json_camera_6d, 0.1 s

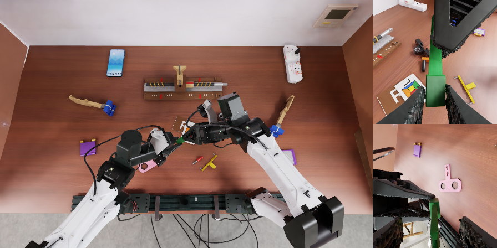R 14 42 711, -81 19 56, 57 0 82, 50. L -33 64 731, 83 -24 50, 44 84 -33, 18. Camera 903, 0 -31 -95
{"right": {"position": [0.014, 0.042, 0.711], "rotation": [-0.157, -0.982, 0.105, 0.567, -0.002, 0.824], "gripper": 0.050}, "left": {"position": [-0.033, 0.064, 0.731], "rotation": [0.343, -0.496, -0.798, 0.437, 0.836, -0.332], "gripper": 0.018}}

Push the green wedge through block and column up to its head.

{"right": {"position": [0.016, 0.041, 0.713], "rotation": [-0.147, -0.984, 0.098, 0.584, -0.007, 0.812], "gripper": 0.049}, "left": {"position": [-0.033, 0.064, 0.731], "rotation": [0.343, -0.496, -0.798, 0.437, 0.836, -0.332], "gripper": 0.000}}
